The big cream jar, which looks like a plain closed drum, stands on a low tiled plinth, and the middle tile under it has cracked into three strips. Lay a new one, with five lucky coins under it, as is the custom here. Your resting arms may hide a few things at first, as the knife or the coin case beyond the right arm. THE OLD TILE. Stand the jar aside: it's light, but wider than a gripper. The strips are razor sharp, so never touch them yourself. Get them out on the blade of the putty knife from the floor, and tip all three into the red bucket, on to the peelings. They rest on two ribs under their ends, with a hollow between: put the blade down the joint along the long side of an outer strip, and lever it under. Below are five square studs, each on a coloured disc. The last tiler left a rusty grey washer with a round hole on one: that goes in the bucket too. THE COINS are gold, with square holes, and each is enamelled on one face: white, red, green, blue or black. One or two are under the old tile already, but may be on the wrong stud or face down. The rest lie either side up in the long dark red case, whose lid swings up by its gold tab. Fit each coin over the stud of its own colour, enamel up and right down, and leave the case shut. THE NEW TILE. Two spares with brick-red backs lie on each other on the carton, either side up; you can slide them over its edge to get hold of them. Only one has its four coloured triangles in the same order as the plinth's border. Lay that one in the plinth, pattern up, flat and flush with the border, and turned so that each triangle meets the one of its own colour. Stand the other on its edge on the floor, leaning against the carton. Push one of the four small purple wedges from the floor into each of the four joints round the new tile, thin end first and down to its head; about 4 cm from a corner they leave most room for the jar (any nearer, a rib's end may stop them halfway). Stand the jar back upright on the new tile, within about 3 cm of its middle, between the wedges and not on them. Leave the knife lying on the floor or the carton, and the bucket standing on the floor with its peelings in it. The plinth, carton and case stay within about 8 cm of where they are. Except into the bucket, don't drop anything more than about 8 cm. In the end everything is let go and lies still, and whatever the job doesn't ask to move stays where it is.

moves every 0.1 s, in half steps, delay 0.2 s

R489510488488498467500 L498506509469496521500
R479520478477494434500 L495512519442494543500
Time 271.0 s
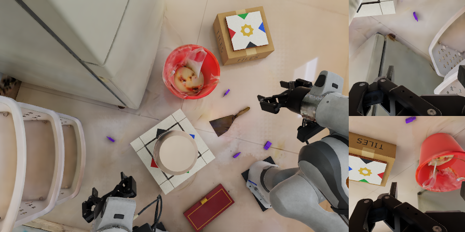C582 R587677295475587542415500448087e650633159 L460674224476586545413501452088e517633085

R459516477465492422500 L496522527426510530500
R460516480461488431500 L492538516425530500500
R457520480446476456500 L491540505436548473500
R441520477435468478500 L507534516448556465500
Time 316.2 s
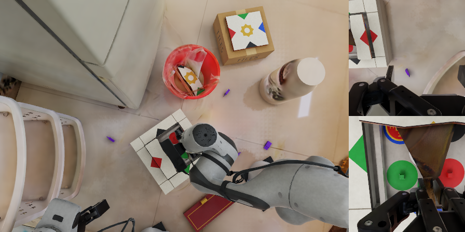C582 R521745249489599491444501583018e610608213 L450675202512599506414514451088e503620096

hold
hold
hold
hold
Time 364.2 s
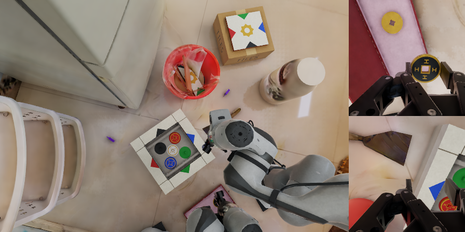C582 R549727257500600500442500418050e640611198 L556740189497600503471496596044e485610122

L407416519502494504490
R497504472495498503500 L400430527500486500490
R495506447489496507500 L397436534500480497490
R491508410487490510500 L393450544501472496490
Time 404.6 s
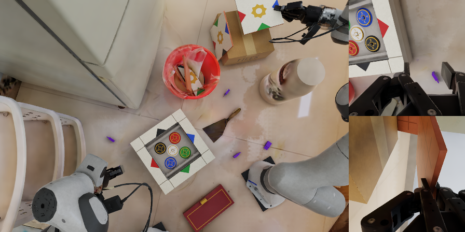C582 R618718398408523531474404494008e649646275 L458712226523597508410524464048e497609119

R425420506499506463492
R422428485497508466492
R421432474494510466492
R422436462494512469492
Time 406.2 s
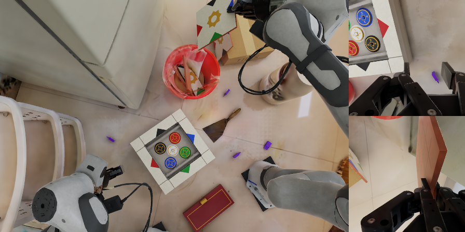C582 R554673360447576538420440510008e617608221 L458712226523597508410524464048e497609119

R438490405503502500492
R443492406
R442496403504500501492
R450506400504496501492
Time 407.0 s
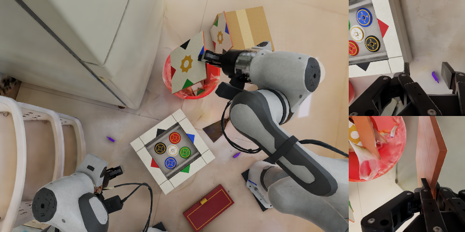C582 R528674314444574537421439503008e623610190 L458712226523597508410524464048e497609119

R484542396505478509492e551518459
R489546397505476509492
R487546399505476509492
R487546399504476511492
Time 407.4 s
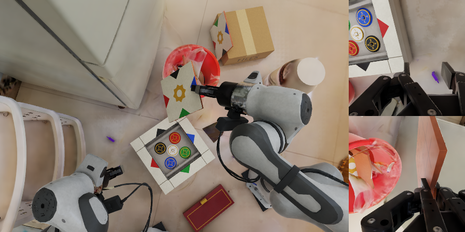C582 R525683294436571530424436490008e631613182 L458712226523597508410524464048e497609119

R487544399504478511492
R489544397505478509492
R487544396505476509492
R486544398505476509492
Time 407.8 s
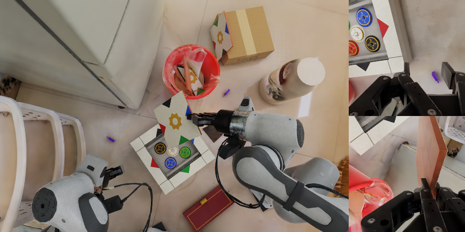C582 R522695269427566517432431473008e645617182 L458712226523597508410524464048e497609119

R486546403504478508492
R487550427502484507492
R489556450503490505492
R490560481
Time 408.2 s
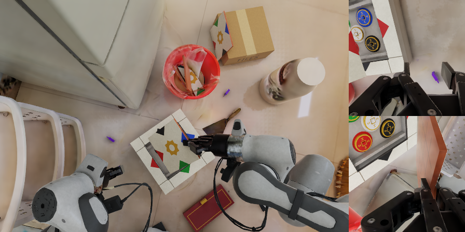C582 R519706248421561505442428461008e650617186 L458712226523597508410524464048e497609119

R488556493
R490528502
R493506502
R496490499
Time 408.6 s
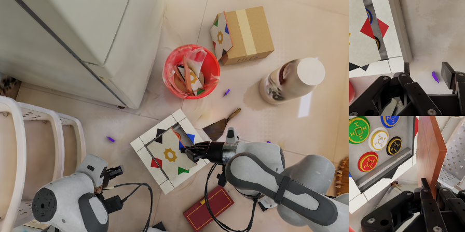C582 R518718245421561505443428460008e643614188 L458712226523597508410524464048e497609119

R500496500
hold
hold
hold
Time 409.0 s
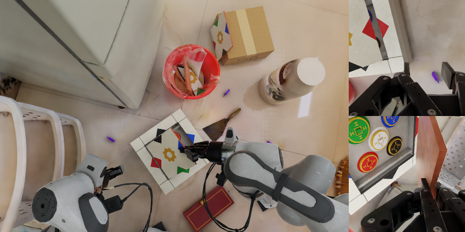C582 R518717245420560505443428460008e641613188 L458712226523597508410524464048e497609119

hold
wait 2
R498510499
R496520499
R496528499499500502492
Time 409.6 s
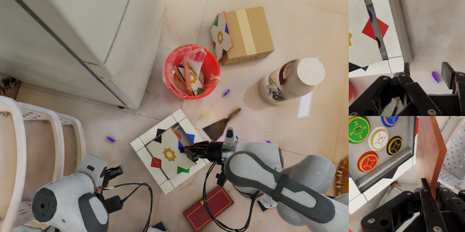C582 R518717245420560505443428459008e641613188 L458712226523597508410524464048e497609119

R493526502
R494518501
R496514499
R500510503497494497514
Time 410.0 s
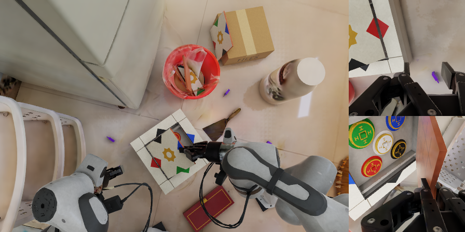C582 R518722245420560505443428460008e636612188 L458712226523597508410524464048e497609119

R503510505492488494500e497490539
R510518510488484490510e496486549
R517526511485482487500
R517528514485482487504
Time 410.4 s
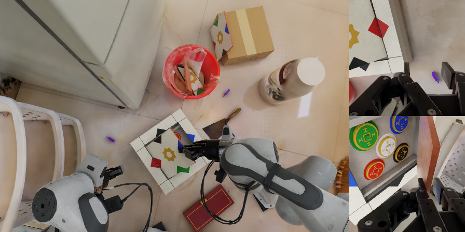C582 R518724245422562499444428459020e634611192 L458712226523597508410524464048e497609119

R517528514487482487506
R513530513489484488509
R511530512488486490500
R513530513489486491500
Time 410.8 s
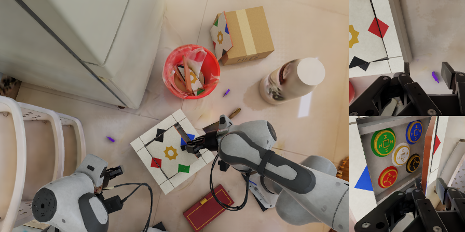C582 R522729247429568483442430459026e630609199 L458712226523597508410524464048e497609119

R514530511489488491500
R512530510489488491500
R511532509491488492500
R510534510491488492500
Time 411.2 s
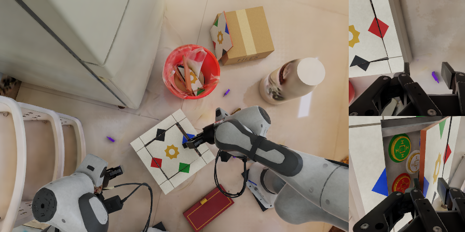C582 R525735250436572471441431458030e623607207 L458712226523597508410524464048e497609119

R508534509491488492500
R510524510494492495500
R512514510497496497500
R515504507
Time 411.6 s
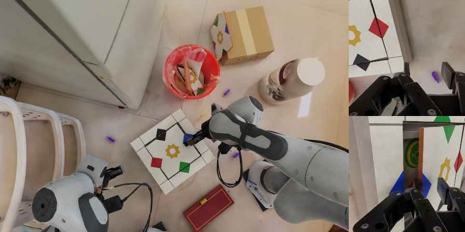C582 R527742251443573462440432458030e616607215 L458712226523597508410524464048e497609119

R516502508
R518494510
R516488508
R513462506
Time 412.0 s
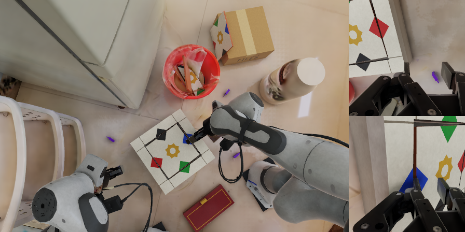C582 R529743254444573461440432457030e616607216 L458712226523597508410524464048e497609119

R512442505
R510458500
R508492496
R503516497
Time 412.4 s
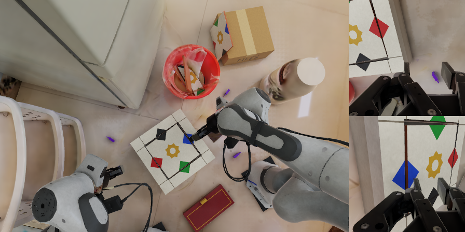C582 R531732255444573462441432457030e621607211 L458712226523597508410524464048e497609119

R497506503
hold
hold
hold
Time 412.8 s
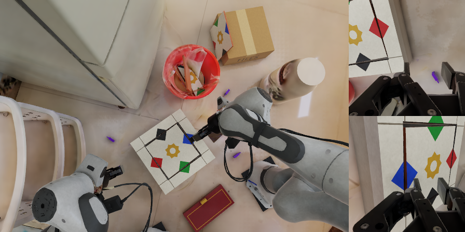C582 R532734255444573461440432457030e622607210 L458712226523597508410524464048e497609119

hold
hold
hold
hold
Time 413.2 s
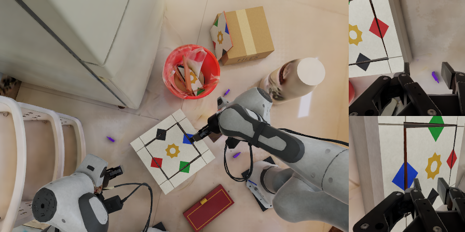C582 R532734255444573461440432458030e621607211 L458712226523597508410524464048e497609120

R532500521475504495500 L495516503491530521500
R564500545450508492500 L488532505482560544500
R591502585460506495500 L478548539484568554492
R590506598483502496500 L463558558492568550492
R583506584489506488505 L456560557493572543493
R587508587484512484505 L462554552489576538500
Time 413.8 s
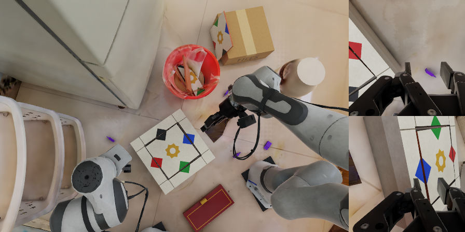C582 R548735270444564447436426479030e617609226 L453721232487599496402488512040e495608129

R593516595481518479500 L468542549488576534500
R587518592478522474500 L469540547486578533500
R579520596472530464500 L474542541484578529500
R574526599466538456500 L478542536481578526500
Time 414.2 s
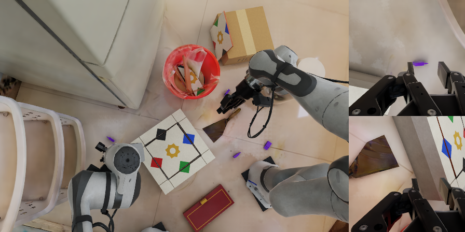C582 R565738287446564446425433496035e615612237 L448730241463593501427470561039e492607141

R556534595462544448500 L481542529478580523500
R538536589460548444500 L487542528479580522500
R523544576464544447500 L489544522476578519500
R522552567467540452500 L490546518475578518500
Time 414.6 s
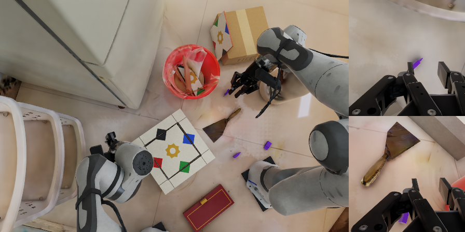C582 R580746309452569446413473542035e610621255 L444740249450585517491476597039e486609152

R515568538480522471500 L493554518475574518500
R506572515493506489500 L494562516476570517500
R497542500 L497574510485540509500
R497508503 L495578506497510500500
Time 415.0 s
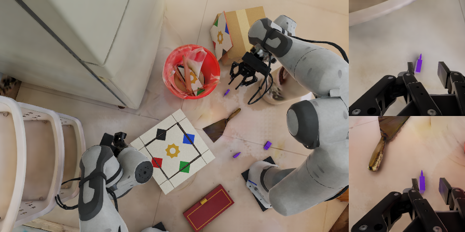C582 R583760318459571443419501559035e605630267 L444752252451583528549499587039e479612162

R499488504 L496546505
R501492498 L498510506
L496486505
L498494499
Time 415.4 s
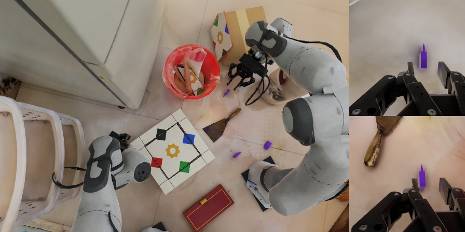C582 R582761319458571443420500560035e604632268 L443762253453583529552500585039e473616171

L501502496
hold
hold
hold
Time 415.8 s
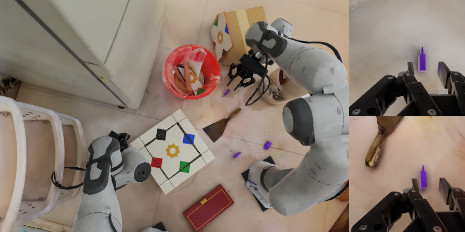C582 R583761318458571443420500559035e604632268 L443762253453583529552500585039e474616170

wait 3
L493518505500504500491
L487536510500506500491
L485544511500504500489
L488536511
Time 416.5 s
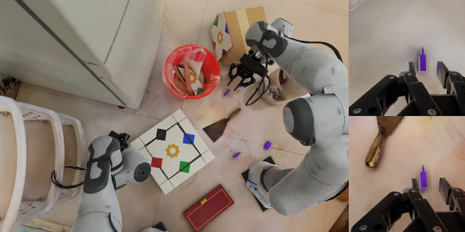C582 R583761318458571443420500560035e605632268 L442763253453583530554500584032e473616171

L491518508502502501494
L493516505
L495512503501500498487
L497504503501500498489
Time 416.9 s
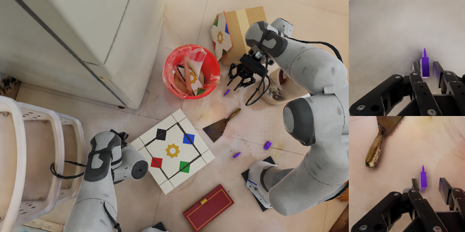C582 R583761318458571443420500560035e605632268 L440770255453583530555501583022e469621177

L499500502502500501481
L500500500502500501489
L500500500500500500490
L502500501500500500490
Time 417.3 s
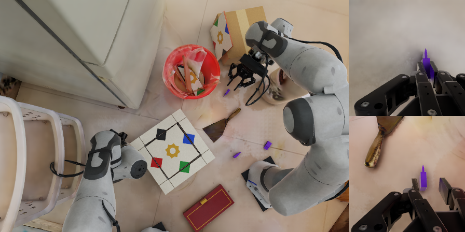C582 R583761318458571443420500560035e605632268 L439771255453583531555500583011e469621178

L500494500
L500490500
L500482500
L501478498
L500486497
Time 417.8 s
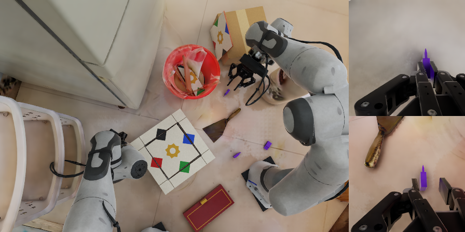C582 R583761318458571443420500560035e605632268 L439770255453583531555500584011e469621177

L501496496
L500504497
hold
hold
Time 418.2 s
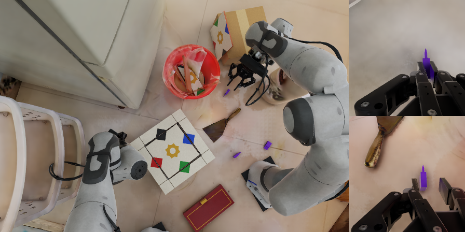C582 R583761318458571443420500560035e605632268 L440767255453583531555500584011e470619175

hold
R494518492500502500495 L500484500
R490534484502504501495 L500466500
R487540481500506503492 L502428488501488498490
R489534485499504502495 L502406476501476498490
R491522492500502500493 L518392463500464497490
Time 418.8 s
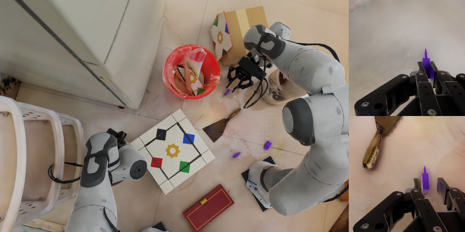C582 R581765316457571444421500561029e604633269 L439762255453583530553500585011e473617171

R491518495 L530392457501456496490
R495510496502500501487 L574422467493470484490
R499504502502500501489 L602446480488486474490
R500502503500500500481 L618478501485492462490
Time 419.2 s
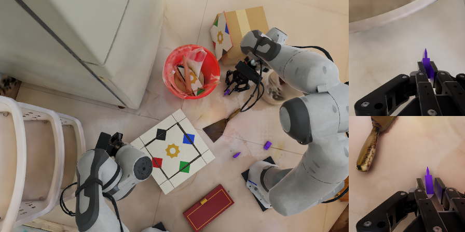C582 R580769314456571444422500562020e603634269 L444741249450584519530496595011e484609154

R499502502500500500489 L620486518486494455490
R499502502500500500490 L614490529489486444490
R499502502500500500490 L566496518492488462490
L567494522495486459490
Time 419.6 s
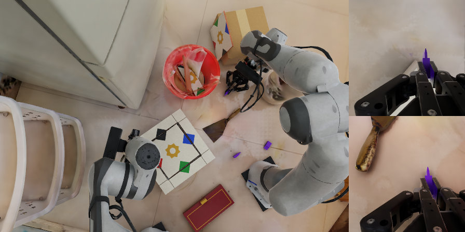C582 R580770314456571445421500562010e603634270 L471735251481598507519497598011e490608148

R500496503 L586492527499472442490
R500492503 L607486536501466426490
R500484500 L579484534508462431490
R500476497 L574484530512460435490
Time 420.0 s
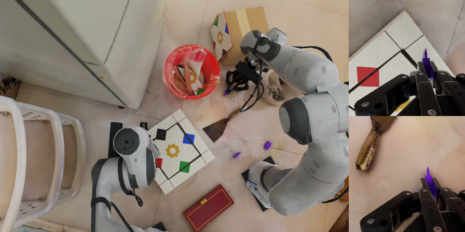C582 R580769314456571445422500562010e603633269 L488733258520598506498494600011e489609152

R501482496 L565484528517458436490
R501492496 L562484528518456437490
R501500496 L555492527518456440490
L554496526519458443490
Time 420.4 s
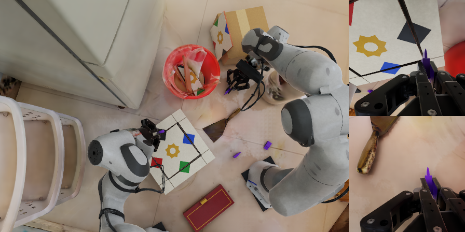C582 R579766314456571445422500562010e603632268 L500730263554581525466494594011e487609154

L534530518515472463490
L518560510508488484490
L506556505501496493490
L503534505
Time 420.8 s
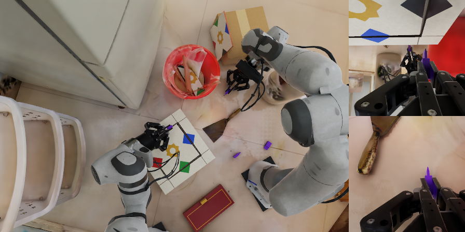C582 R579767314456571445422500562010e603632268 L508733268568556548443500582011e486610159

L502510501
L504502498
hold
L503498500
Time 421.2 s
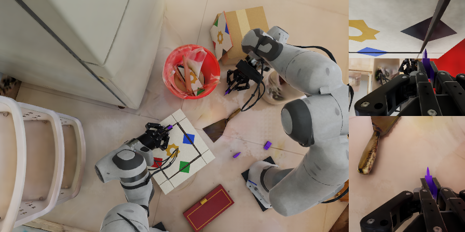C582 R580766314456571445422500562010e603632268 L509740268568554549442501581011e484613166

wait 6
L502504501
L502510501502500501490
L502514501
L499514502
L499510502
L497508503
